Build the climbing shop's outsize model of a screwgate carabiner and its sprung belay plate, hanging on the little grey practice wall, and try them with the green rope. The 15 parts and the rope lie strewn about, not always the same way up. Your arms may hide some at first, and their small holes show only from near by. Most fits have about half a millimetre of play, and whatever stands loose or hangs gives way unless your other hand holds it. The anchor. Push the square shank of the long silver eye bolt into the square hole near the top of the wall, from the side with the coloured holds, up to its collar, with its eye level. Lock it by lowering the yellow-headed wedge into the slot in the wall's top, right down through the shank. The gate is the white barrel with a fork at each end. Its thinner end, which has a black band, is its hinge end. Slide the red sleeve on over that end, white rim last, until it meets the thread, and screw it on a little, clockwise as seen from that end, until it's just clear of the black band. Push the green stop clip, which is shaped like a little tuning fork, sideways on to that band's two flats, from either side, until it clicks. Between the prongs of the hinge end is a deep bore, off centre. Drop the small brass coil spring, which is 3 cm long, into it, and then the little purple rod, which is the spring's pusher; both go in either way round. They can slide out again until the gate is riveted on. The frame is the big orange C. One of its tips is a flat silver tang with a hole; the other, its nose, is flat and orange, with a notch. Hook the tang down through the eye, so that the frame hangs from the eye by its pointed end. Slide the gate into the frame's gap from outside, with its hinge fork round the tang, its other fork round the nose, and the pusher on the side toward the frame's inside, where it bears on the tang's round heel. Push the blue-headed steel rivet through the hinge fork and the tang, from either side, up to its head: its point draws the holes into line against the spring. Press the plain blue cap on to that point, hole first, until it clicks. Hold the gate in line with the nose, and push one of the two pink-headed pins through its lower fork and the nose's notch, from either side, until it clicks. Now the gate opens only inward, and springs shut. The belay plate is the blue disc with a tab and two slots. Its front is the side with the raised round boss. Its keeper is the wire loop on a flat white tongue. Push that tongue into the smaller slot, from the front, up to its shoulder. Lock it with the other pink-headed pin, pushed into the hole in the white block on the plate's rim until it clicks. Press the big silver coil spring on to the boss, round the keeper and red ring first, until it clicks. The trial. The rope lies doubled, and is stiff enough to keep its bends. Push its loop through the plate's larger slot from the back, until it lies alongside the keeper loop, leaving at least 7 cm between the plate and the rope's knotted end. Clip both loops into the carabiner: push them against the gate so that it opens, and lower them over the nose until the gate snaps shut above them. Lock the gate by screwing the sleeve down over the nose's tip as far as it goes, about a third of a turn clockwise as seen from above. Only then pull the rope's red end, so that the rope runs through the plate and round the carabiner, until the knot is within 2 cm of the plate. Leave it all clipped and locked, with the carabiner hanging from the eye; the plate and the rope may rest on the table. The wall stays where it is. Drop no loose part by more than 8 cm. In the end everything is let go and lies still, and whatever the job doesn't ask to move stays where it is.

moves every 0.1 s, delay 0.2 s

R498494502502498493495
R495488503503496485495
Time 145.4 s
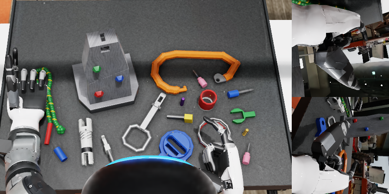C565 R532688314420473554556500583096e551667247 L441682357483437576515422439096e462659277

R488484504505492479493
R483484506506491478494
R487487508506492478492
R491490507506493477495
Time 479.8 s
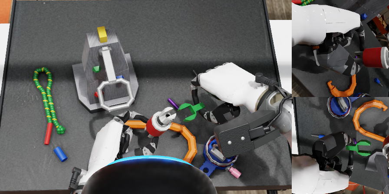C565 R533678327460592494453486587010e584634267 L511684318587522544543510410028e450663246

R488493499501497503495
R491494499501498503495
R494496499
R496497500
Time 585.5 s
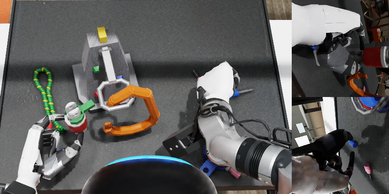C565 R553704344549586515468501595031e564644284 L476681317582494557556496418029e443656236

R508494513504501496500
R507492513504501497500
R507489512505502499500
R506488511504502499500
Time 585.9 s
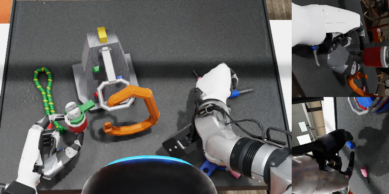C565 R554706345552584515468503595031e562645285 L476681317582494557556496418029e443656236

R505488511505502500500
R505488511504502500500
R505488511504502500500
R505489510504502500500
R505488511505503500500
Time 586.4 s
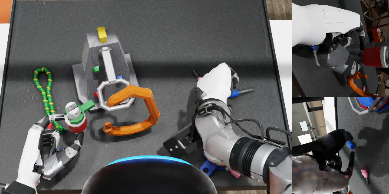C565 R554706345553584515467504594031e562645285 L476681317582494557556496418029e443656236

R506488511505503500500
R506488511505503500500
R507488511505502500500
R507488510504502500500
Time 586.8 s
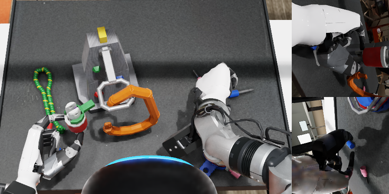C565 R554706345552584515467504594031e562645285 L476681317582494557556496418029e443656236

R506488510504502500500
R506489510504503500500
R505489510504503500500
R506489510504503500500
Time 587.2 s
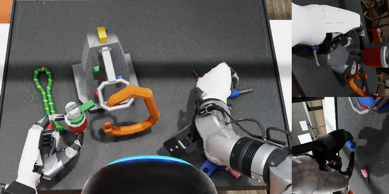C565 R554706345553584515467504594031e562645285 L476681317582494557556496418029e443656236

R506488510504503500500
R506488511505503500500
R506488511505503500500
R506488511505502500500
R506488511505502500500
R506488511505502500500
R506488510504503500500
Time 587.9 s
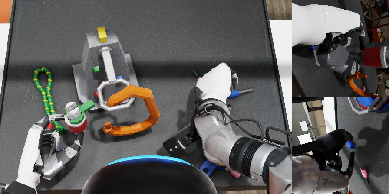C565 R554706345553584515467503594031e562645285 L476681317582494557556496418029e443656236

R506489510504503500500
R511490514505504500500
R515491518506505500500
R517491519507506500500
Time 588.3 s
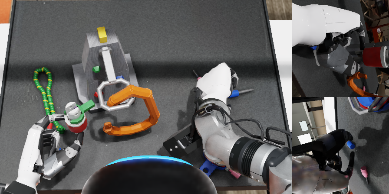C565 R554706345553584515467503594031e562645285 L476681317582494557556496418029e443656236

R515492516506506500500
R514493514505505500500
R513496511504504500500
R514496510503504501500
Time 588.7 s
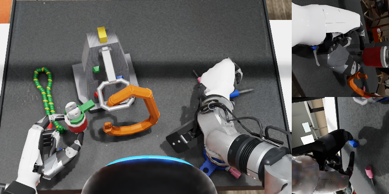C565 R556706349554583517470500595031e560646285 L476681317582494557556496418029e443656236

R513497509503504501500
R512498509503504501500
R511497508503504500500
R510494507503504500500
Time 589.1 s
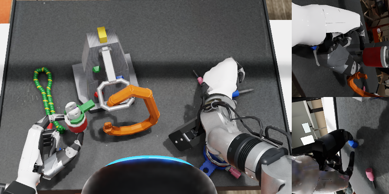C565 R558708350553583517470499595031e559647285 L476681317582494557556496418029e443656236

R509493506503504500500
R508492506503503500500
R509492506503503500500
R509492507503503500500
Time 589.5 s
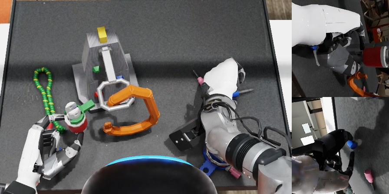C565 R559709350553583517470499596031e558647285 L476681317582494557556496418029e443656236

R509492507503504500500
R509492506503504500500
R508492506503504500500
R508491506503503500500
R510493505502504501500
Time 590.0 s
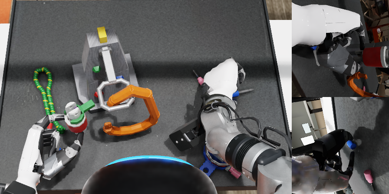C565 R559709350554583517470499596031e558647285 L476681317582494557556496418029e443656236

R511494503502504501500
R509495503502504501500
R509493505503504500500
R508492507503503500500
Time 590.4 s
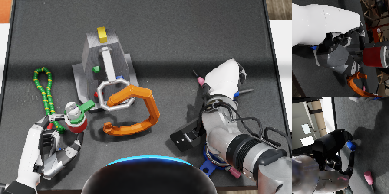C565 R559710349553583516471500596031e558647285 L476681317582494557556496418029e443656236

R508491507503503500500
R509491507503503500500
R509491506503504500500
R509491507503504500500
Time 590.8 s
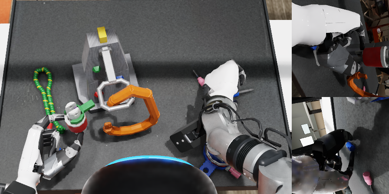C565 R559710349553583516471500596031e559648285 L476681317582494557556496418029e443656236

R509491507503504500500
R509492507503504500494
R509492506503504500494
R508491507503503500491
R508491507503503500494
R508491507503503500500
R508491507503503500500
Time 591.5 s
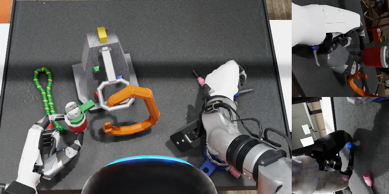C565 R559710349553583516471500596019e558648285 L476681317582494557556496418029e443656236

R508491507503503500500
R508491507503503500500
R508491507503503500495
R507492506503503500495
R505494505502502500491
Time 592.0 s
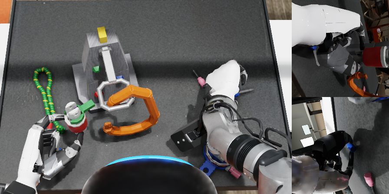C565 R560709350553583516472500596014e559647285 L476681317582494557556496418029e443656236

R503496504502501500492
R503496503501501500492
R502496503501501500492
R501497502
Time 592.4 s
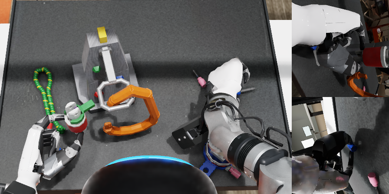C565 R561709350553583516474499596014e559647285 L476681317582494557556496418029e443656236

R501498502
R500498502
R500498502
R499498502
R499498502
R499498502
R499498501
hold
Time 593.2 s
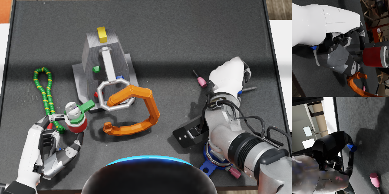C565 R561708351554583516474498597014e559647285 L476681317582494557556496418029e443656236

hold
R500488501
R500477501
R500468501
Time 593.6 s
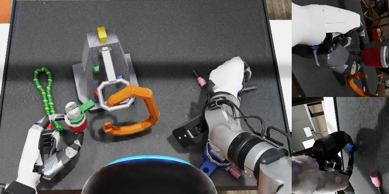C565 R562708351554583515475498597014e559646285 L476681317582494557556496418029e443656236

R497468500
R497480499
R497491500
R498498500
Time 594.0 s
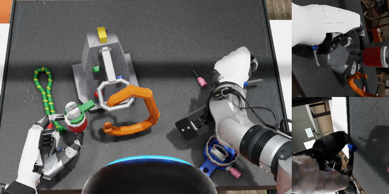C565 R562698351554583515476498597014e564642286 L476681317582494557556496418029e443656236

R500498501
R500497502
R501497502
R501498502
R501498501
R501498501
R500485493503492501492
R499473486504485502492
R498473486504486502492
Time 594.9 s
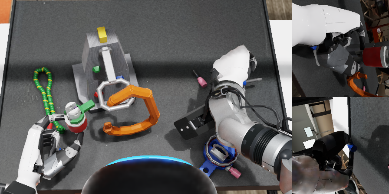C565 R562696350553583516474498596014e568639285 L476681317582494557556496418029e443656236

R482476483504482505492
R479474480504479506492
R482468476505477506492
R474469476506475507492
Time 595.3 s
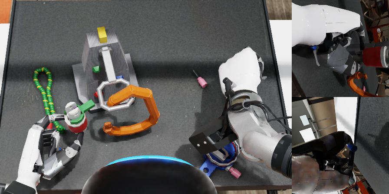C565 R563687344547584529457493590014e578632278 L476681317582494557556496418029e443656236

R471473475505475508492
R472474474505476507492
R470476474504476507492
R470478473504476507492
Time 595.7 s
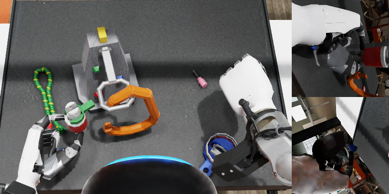C565 R556676335531584545434484574014e585621267 L476681317582494557556496418029e443656236

R468481472504476507492 L501503500498506506490
R469483471503476507492 L502506499496511511490
R467485471503476507492 L503508498494515515490
R467486471503476507492 L503508498493515515490
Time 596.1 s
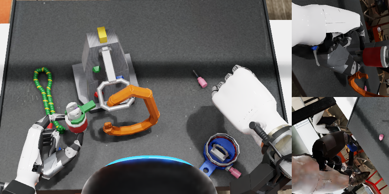C565 R547668327511582557418475551014e587613259 L476682317586501551551498414029e440654237

R466489470503477506492 L502508499493515515490
R466490470503477505492 L502508499493514515490
R476495479501484504492 L501505500495508509490
R476497479501484504492 L501505499495508509490
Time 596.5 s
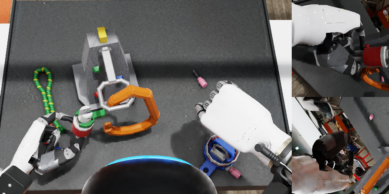C565 R537663318489579561409467526014e586608256 L477685316592521533534499406029e435649241

R473497476502483504492 L502505500495510511490
R478498480501486503492 L500504501496509510490
R475499479501485503492 L505505502498504505490
R474500479501485503492 L508506503
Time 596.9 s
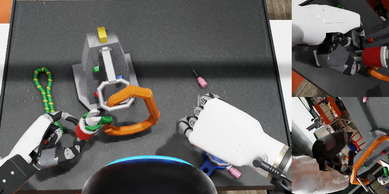C565 R529660312474575561408462508014e586607255 L478686316592533521523497403029e433646245

R474500479501486504492 L508505504
R478502481500488503492 L504502504
R481504484500490503492 L500500503
R483504486499492502492 L499498503
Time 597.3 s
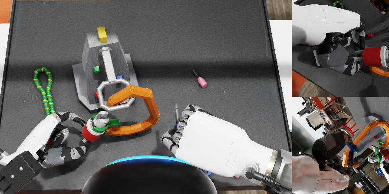C565 R521660307463572558409459492014e587610257 L481689316592534519522495403029e433647246

R487504488499494502492 L499498503
R490504490499495501492 L499498504
R490504491499496501492 L498498503
R491504491498496501492 L498498503
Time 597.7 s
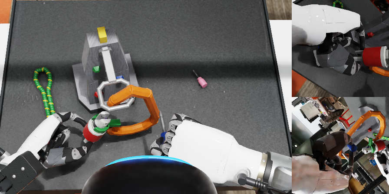C565 R516660304456570556411458484014e587612258 L481689316592534519522495403029e433647246

R492504491498496501492 L498498503
R492503491498496501492 L498498503
R494503493499497501492 L498498503
R496503495 L498498503
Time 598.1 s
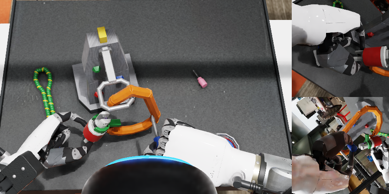C565 R514660302454570554412457481014e587614260 L481689316592534519522495403029e433647246

R498502496 L498498503
R500503497 L498498503
R500503497 L498498503
R500502497 L499499502
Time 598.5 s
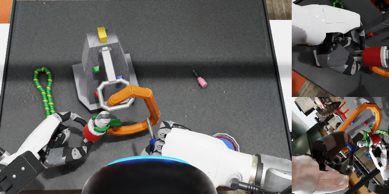C565 R512660302452570554412457478014e587615260 L481688316592534519522496403029e433647246

R500502497
R500502497
R500502497
R500503497 L502496502
R500503497 L504492503501500499490
R500502497 L506491502
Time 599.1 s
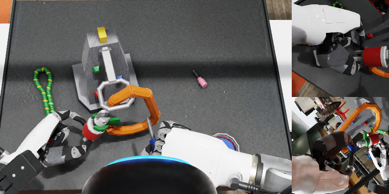C565 R512660302452570554412457478014e587615260 L480688317592535520522496403029e433647246

R500502497 L505490502
R500502497 L503493501
R500502497 L501496501
R500502497
